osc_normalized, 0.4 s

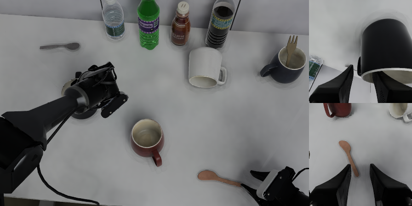R 216 -245 55, 46 62 -64, 82 -56 5, 35. L 437 205 79, 41 39 -82, -75 65 -6, 35. Camera 21 -24 948, 39 4 -92, 10 -100 0

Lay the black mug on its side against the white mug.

[0.015, -0.006, 0.007, -0.001, -0.006, -0.012, 0.28, -0.003, 0.008, 0.003, 0.003, 0.002, 0.000, 0.28]
